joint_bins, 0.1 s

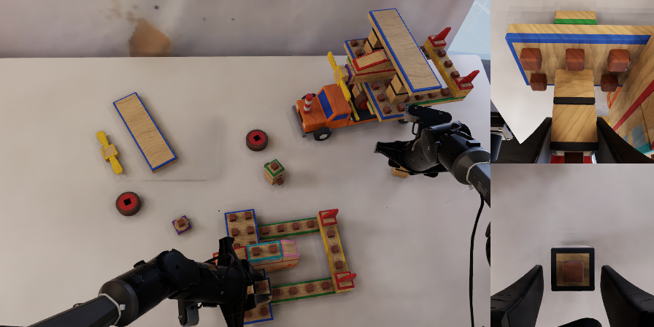R joints 5 113 -74 -9 38 26, 438 -303 59, 33 -10 -94, -30 -95 0, 45. L joints -41 83 -33 -68 28 -81, 170 25 87, 9 -63 -77, 99 14 0, 31. Camera 10 47 845, 48 0 -88, -1 -100 0

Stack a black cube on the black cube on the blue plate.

128 128 128 128 128 128 119 128 125 124 128 130 125 0
